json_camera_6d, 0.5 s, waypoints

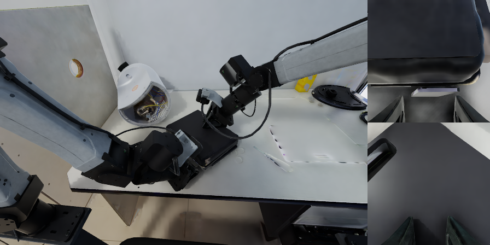R 80 2 520, -60 52 61, 17 -66 73, 30. L 21 137 457, 63 18 75, 61 49 -63, 45. Camera 413, -6 -77 -64
{"right": {"position": [0.080, 0.002, 0.520], "rotation": [-0.781, -0.542, -0.309, 0.168, -0.659, 0.733], "gripper": 0.030}, "left": {"position": [0.021, 0.137, 0.457], "rotation": [0.480, -0.855, -0.198, 0.606, 0.486, -0.630], "gripper": 0.045}}

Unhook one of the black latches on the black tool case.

{"right": {"position": [0.090, 0.027, 0.530], "rotation": [-0.813, -0.527, -0.246, 0.178, -0.628, 0.758], "gripper": 0.030}, "left": {"position": [0.029, 0.136, 0.458], "rotation": [0.484, -0.849, -0.214, 0.586, 0.496, -0.641], "gripper": 0.046}}
